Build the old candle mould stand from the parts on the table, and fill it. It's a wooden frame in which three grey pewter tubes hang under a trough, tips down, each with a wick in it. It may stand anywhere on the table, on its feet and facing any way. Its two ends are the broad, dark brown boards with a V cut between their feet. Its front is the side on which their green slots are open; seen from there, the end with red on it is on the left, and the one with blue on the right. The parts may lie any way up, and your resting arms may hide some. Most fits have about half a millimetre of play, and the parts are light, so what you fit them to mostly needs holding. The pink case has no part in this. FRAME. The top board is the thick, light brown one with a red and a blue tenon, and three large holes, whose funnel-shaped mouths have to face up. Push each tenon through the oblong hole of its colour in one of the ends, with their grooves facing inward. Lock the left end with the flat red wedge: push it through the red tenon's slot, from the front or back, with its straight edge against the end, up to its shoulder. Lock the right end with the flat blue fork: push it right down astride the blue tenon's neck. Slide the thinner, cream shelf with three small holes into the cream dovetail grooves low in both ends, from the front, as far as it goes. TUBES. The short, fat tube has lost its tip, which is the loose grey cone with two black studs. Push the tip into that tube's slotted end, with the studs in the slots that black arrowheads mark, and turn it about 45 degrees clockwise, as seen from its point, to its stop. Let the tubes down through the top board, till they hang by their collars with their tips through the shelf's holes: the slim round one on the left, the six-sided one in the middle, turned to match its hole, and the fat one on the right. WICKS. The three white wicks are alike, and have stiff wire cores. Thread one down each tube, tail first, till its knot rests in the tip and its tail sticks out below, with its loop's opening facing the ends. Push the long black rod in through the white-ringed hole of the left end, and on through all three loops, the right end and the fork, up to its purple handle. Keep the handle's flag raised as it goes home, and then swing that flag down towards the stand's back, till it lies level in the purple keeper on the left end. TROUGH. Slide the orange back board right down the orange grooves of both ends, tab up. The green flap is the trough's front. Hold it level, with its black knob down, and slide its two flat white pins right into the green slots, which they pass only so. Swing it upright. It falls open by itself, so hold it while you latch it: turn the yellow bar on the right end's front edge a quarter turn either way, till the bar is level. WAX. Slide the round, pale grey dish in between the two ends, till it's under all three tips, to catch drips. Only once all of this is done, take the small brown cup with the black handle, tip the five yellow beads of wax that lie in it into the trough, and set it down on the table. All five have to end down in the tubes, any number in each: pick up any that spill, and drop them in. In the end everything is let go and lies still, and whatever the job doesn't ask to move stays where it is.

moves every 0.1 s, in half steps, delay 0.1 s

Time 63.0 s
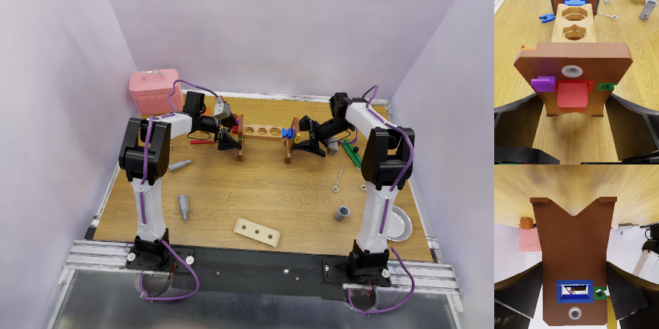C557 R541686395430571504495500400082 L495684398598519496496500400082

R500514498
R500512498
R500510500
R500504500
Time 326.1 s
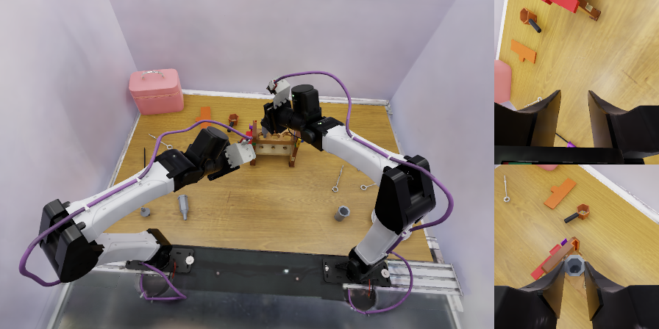C557 R513660399439542568574500567028 L477671363536569562542548423038

R490464505511496511490 L541464587487504429500
R492468503509496509490 L533456592491506428500
R496474502506498506490 L521450593495508430500
R500484500 L516450585499510436500
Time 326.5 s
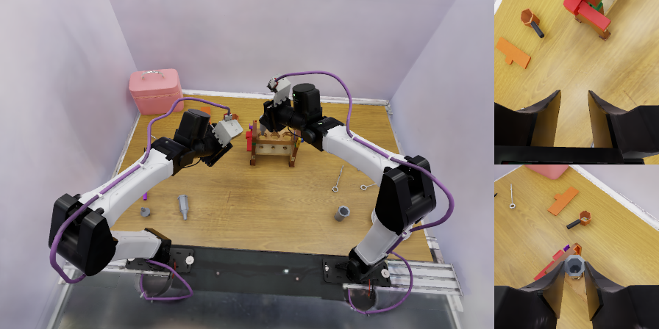C557 R512657399437537568573500568028 L475671375548564561560527425038

R502494500 L517450569502514444500
L516450555506516451500
L515452545509518459500
L511456539509516465500
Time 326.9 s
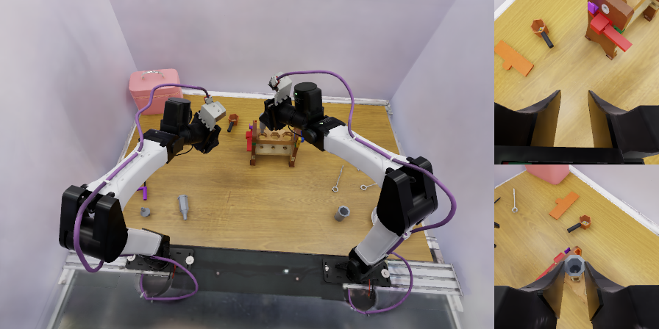C557 R512655399436535568573500568028 L471669384556556561567513427038

L511460535510516469500
L510464531508516473500
L510466529508516475500
L510468527509516479500
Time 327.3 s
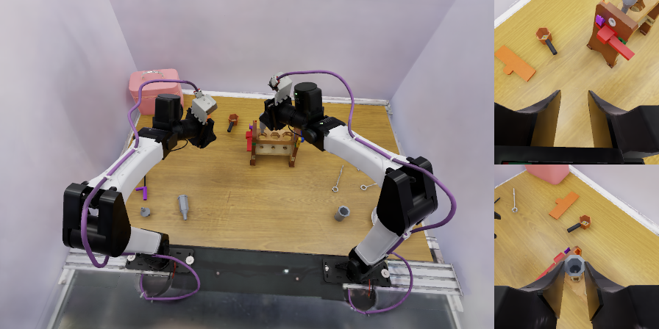C557 R512655399436535568573500568028 L469666388562549562569505427038

L510470527510516479500
L508472525511514481500
L510472523511514481500
L511476519509514485500
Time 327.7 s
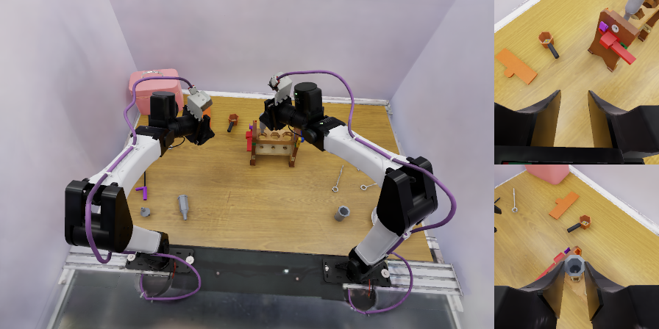C557 R512655399436535568573500568028 L467665390564546562569502427038

L515478517509514487500
L517480515509514489500
L515480515509514489500
L515480515509514489500
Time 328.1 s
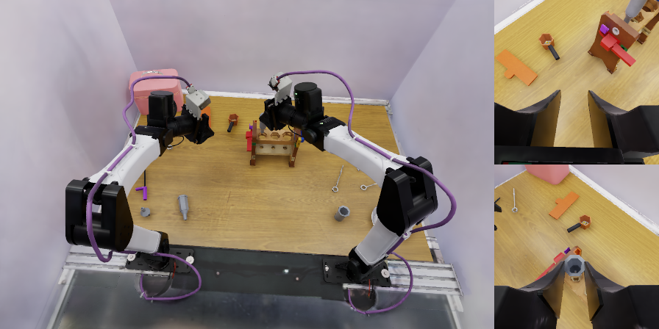C557 R512655399436535568573500568028 L467664391565544562569500427038

L513482511509514491500
L512484505508512493500
L512486499506510496500
L508492497504506498500
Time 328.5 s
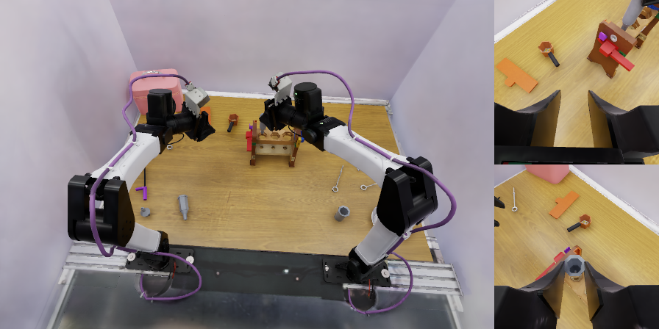C557 R512656399436536568573500568028 L468662393569540560566500425038

L504498498
L500504498
L498506498
L498508498
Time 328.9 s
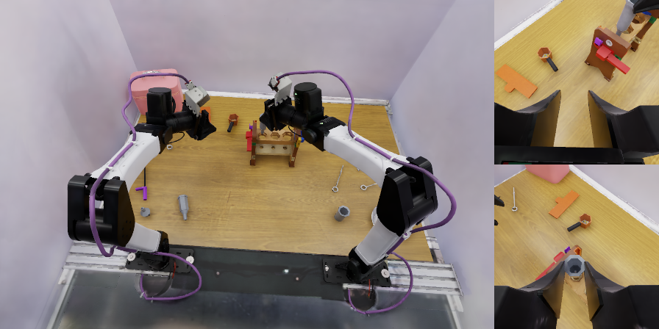C557 R512656399436536568573500568028 L469661393571538559564501423038

L498506498
L498506498
L498506498
L498506498
L498506498
L498506498
L498506498
L498506498
L498506498
L498506498
L498506498
L500504498
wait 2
R500518502
R500534502
R500544502
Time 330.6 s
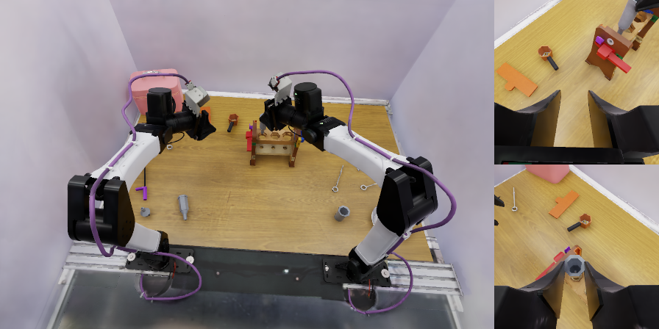C557 R512656399436536568573500568028 L469661393570539560564501424038

R500542502
R500536504500500498490
R499530508
R499534508
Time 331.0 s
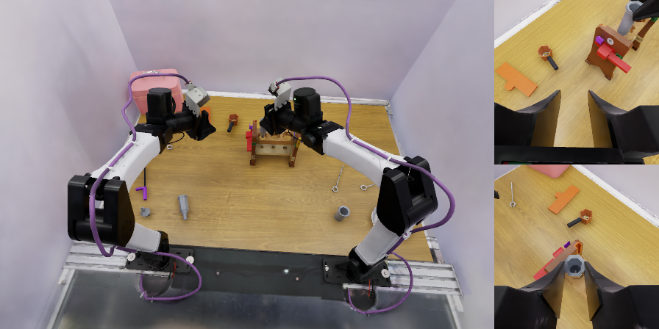C557 R512660398436537568573501568028 L469662393570539560564500424038

R498542506
R498546506
R498546506
R499544508
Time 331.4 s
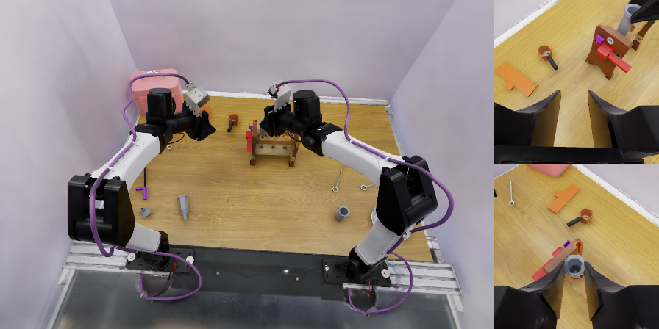C557 R512662398436536568573501568028 L469662393570539559564500424038

R499538508
R498532506
R500528506
R500524506
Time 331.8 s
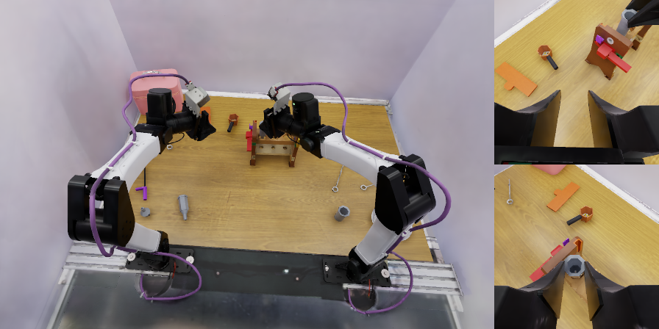C557 R512664398436536568573501568028 L469662393570539559564500424038

R500524506
R500524506
R500524504
R500518502
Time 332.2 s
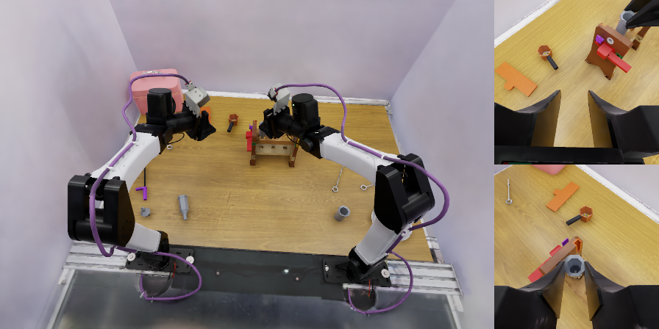C557 R512666399436536568573500568028 L469662393570539559564500424038

R500506502
hold
R500494500
hold
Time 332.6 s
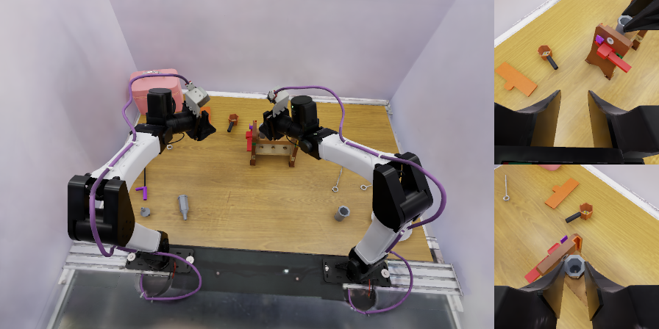C557 R512668399437537568573500568028 L469662393570539559564500424038

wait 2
R502512498498500498490
R502528494494500496490
R504540494492500495490
R503550492490500495490
R503554492490500495490
R503554492492500495490
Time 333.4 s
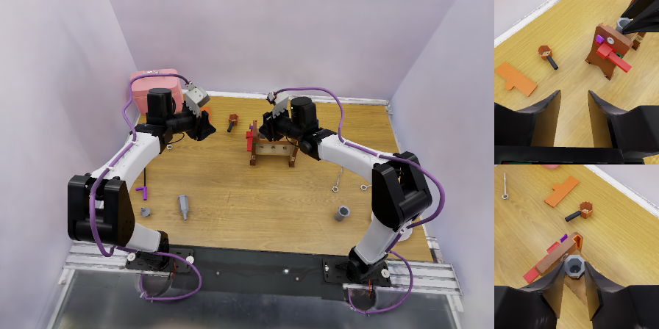C557 R512670399437538568573500568028 L469662393570539559564500424038

R503550492492500497490
R503548492492500497490
R503548492492500497490
R503548492492500497490
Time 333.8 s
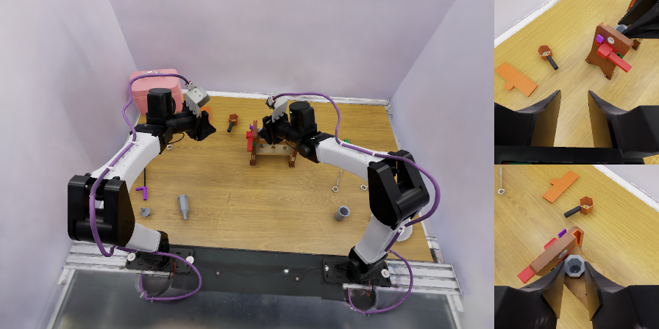C557 R512674399437538567573500568028 L469662393570539559564500424038

R502532496496500498490
R500516498498500500490
R500510498
R500510496
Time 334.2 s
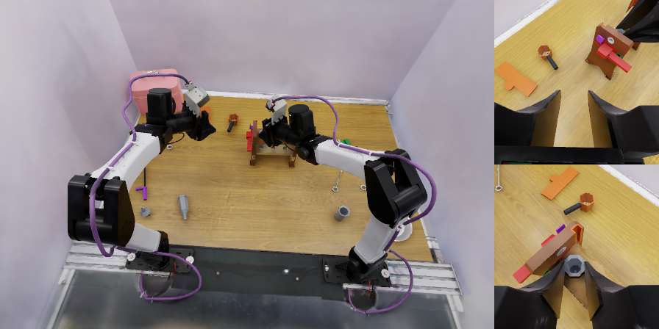C557 R512677399437538567573500568028 L469662393570539559564500424038

R502512496
R500510496
R500506498
R500502500498500500490
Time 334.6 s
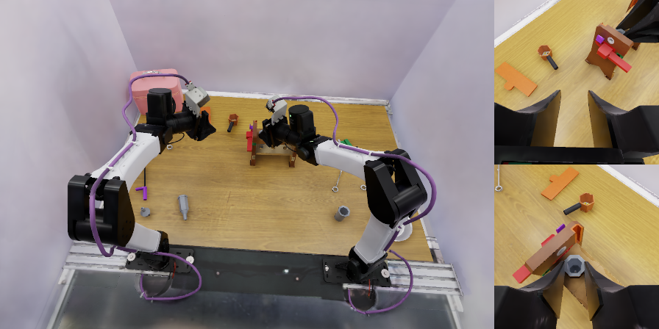C557 R512677399437538568573500568028 L469662393570539559564500424038

hold
R500502500
hold
R498502498
R500502500
hold
R500502500500500500514
R498500498500500500513
R500500500500500500512
R500502498
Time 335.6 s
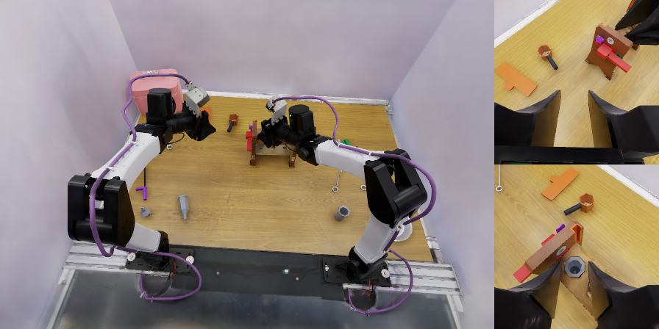C557 R512676399437538568573500568039 L469662393570539559564500424038

hold
hold
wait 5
R502494496 L498508494492494501519
R504486494 L493514486482490503519
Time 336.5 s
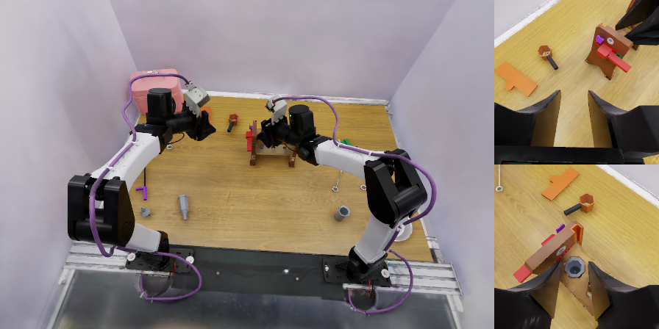C557 R512676399437538568573500568039 L469662393570539559564500424040

R505478492 L484524477470482506513
R509468489 L476532468461474509500
R513454485 L471534462457468511500
R517440483 L469528458455466511500
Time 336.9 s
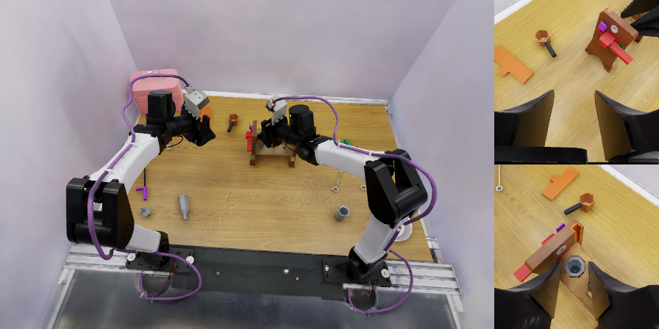C557 R512676399437538567573500568039 L467665390566546559568496427056

R527416480 L469522460457466511500
R535394479 L469520464459466511500
R537388481 L474518468465470511500
R551398484506496504500 L476518468467472510500
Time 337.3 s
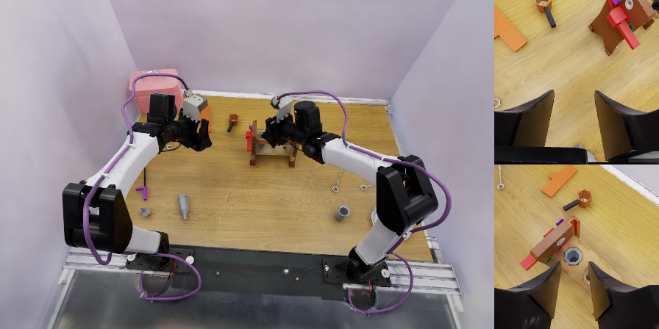C557 R517670396439541568574501567039 L463670383554563557579486440056

R565422485504492502500 L476516470469474510500
R577444484500492498500 L476512472469474508500
R583454482500490498500 L476510472469474508500
R578454476502488498500 L476512470469474510500
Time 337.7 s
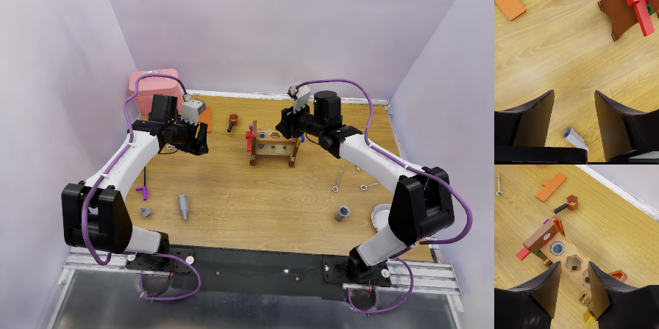C557 R529661396440540569576501565039 L459674379545573552585483451056

R574452474504484500500 L476516470467474510500
R574462472504484500500 L476522468467472510500
R574474470504484500500 L476524468465472511500
R572484471502484500500 L478526468465472511500
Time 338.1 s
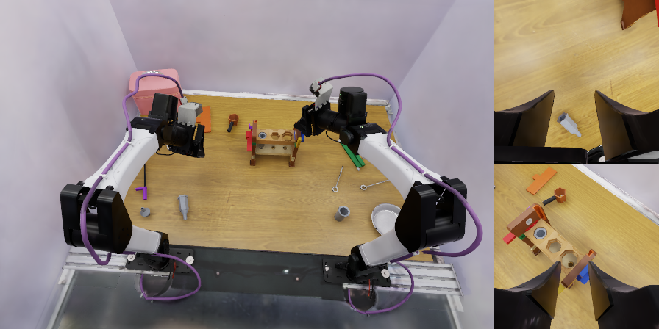C557 R542658395440540569576500565039 L456675375537580547590481461056

R572494469502482500500 L476526470463472511500
R572508465500482500500 L476524470465472511500
R568516465500482500500 L474524470465472513500
R565520459500482502500 L474524468465472513500
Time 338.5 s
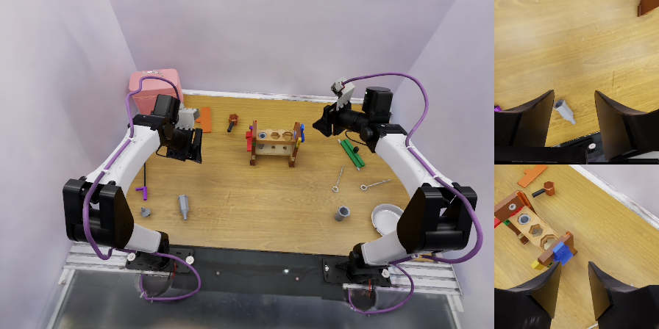C557 R559658395440540569575499566039 L453679369528588538595481475056

R563516459502482504500 L472522468465472513500
R563514457504482504500 L471522466465472513500
R535506463504482504500 L469524460459470513500
R506500469502482504500 L467526456455466515500
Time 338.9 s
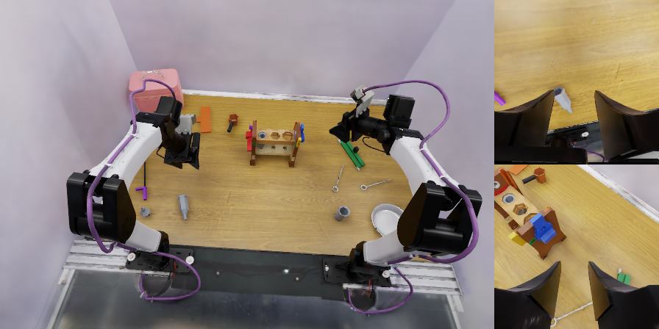C557 R573661392439540569575499566039 L450682365521594527598482487056

R480496475500482504500 L462530453451462518500
R476496478500486504500 L458532449451460520500
R479496482498488504500 L456530445449460520500
R481496481498490504500 L458526445451460520500
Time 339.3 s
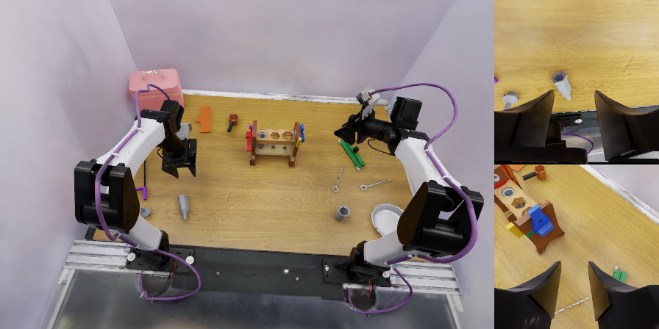C557 R575662391438539568573498568039 L447687359512599510599487503056

R483496483498490504500 L467518456461468517500
R487496489500494504500 L475520466471476514500
R489494493 L482522473479484510500
R494496496 L482528475481486509500
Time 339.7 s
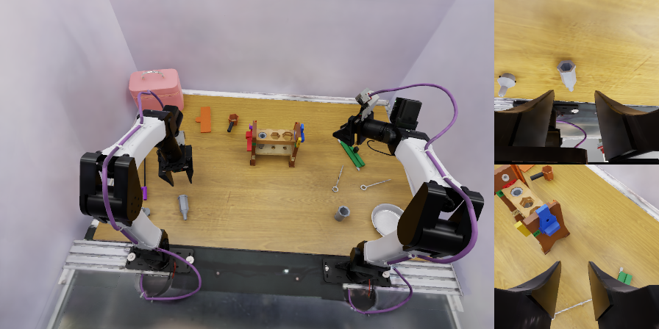C557 R573662389434538565570500571039 L444690354507600497598494516056

L482532473481488509500
L484532477483488509500
R502502502 L485530483484490507500
R502502502 L487530487486490507500
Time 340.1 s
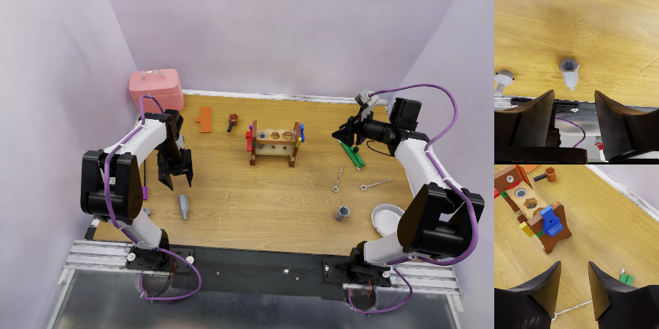C557 R572661389433538564570500572039 L443693352506600493598496519056

R502500504 L487530485486490507500
R502498504 L487528485486490507500
R502498504 L487520487488492507500
R502498504 L487514489488492507500
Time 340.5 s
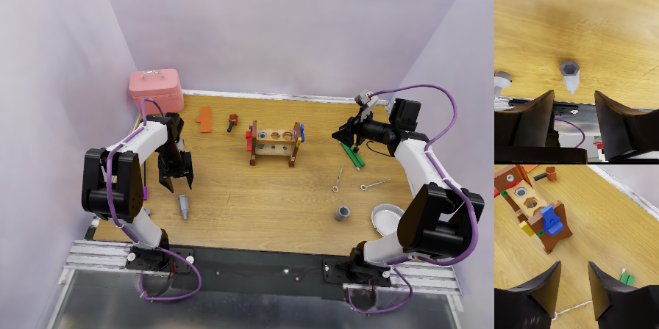C557 R572661388433538564570500572039 L443696351505599491598496520056

R502498504 L487512489488492507500
L487512489488492507500
L487512489488492507500
L489508489490494507500
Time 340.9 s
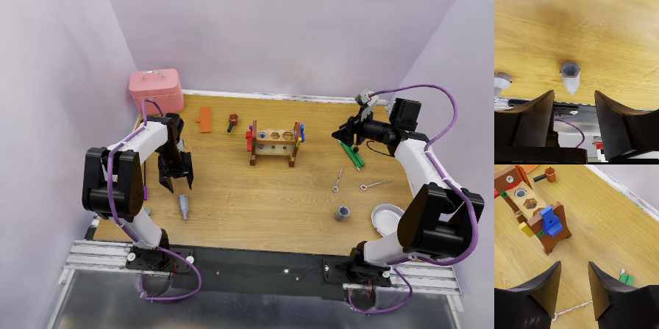C557 R572661389434537565570500572039 L442697351505599490598497522056

L493504490492496505500
L495500492
L497498492
L500498494
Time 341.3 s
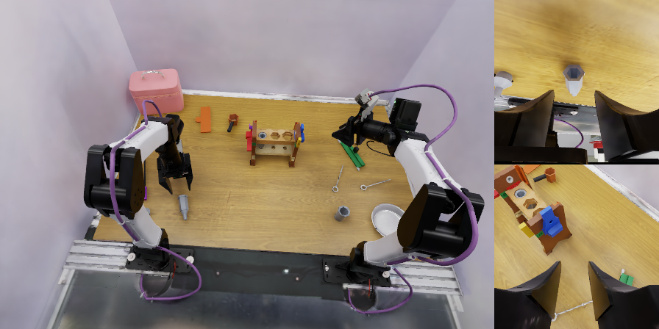C557 R572661389434537565570500572039 L441698351503599488597500524056

L500498494
hold
hold
hold
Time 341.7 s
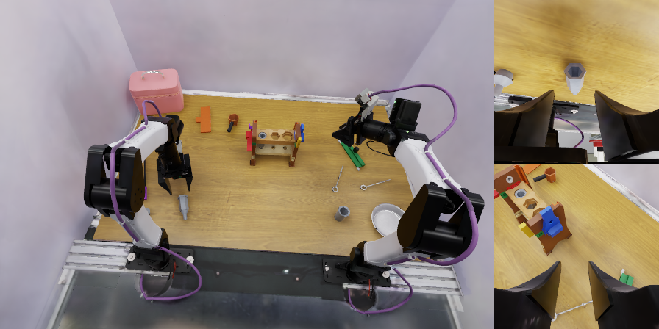C557 R572661389434537565570500572039 L441698350502599487597501524056

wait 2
L502508500
L504516498
L504524496500502500500
L504530498
L504534506
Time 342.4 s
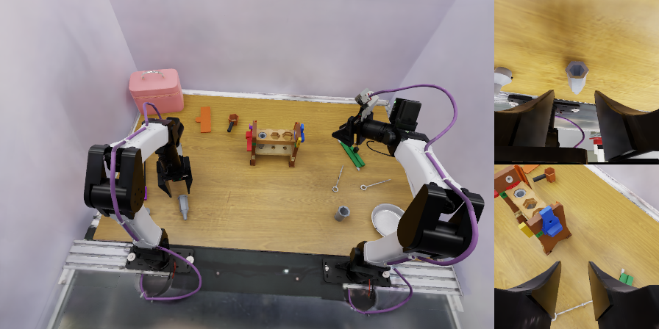C557 R572661389434537565570500571039 L441699348502599484597502524056

L507536510
L507532512506502498500
L507528512506502498500
L507524514506502498500
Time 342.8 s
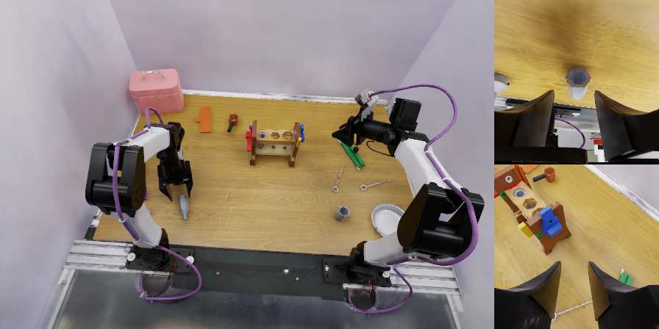C557 R572661389434537565570500571039 L441704347502599483597502524056

L507524512506502498500
L507524510506502498500
L507524510506502498500
L507520510506502498500
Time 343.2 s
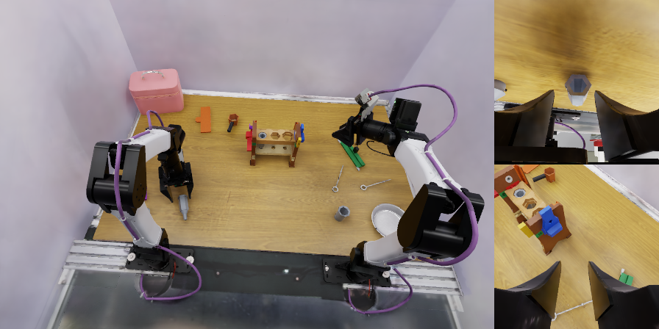C557 R572661389434537565570500571039 L441706347502599483597502524056

L507516512506502498500
L507512512
L507508512
L507508510
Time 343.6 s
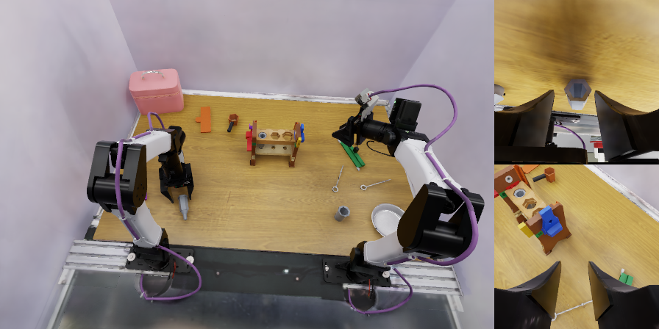C557 R572661389434537565570500571039 L441708347502599484597502524056

L507506508
L507506508
L506506506
L506504504
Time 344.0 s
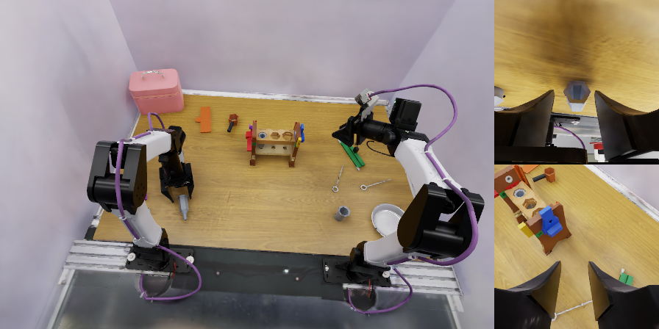C557 R572661389434537565570500571039 L441708348502599485597501524056

L504502502
hold
hold
L502500500500502500460
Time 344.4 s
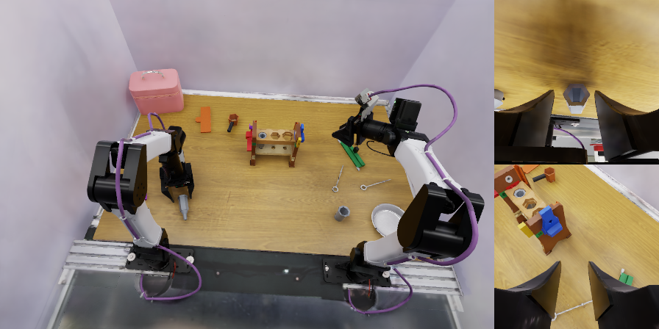C557 R572661389434537565570500571039 L441709348502599486597501524056

L502500500500502500460
L502500500500500500460
L500500500498500500466
L500500500498500500466
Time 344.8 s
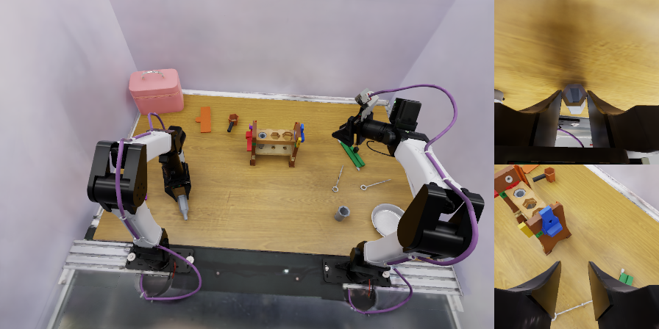C557 R572661389434537565570500571039 L441709348502599486597501524035

L500500500500500500466
L500500500
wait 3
L500474500
L500450500
L508420525508504503490
L518394551517506509490
L532378574527508512490
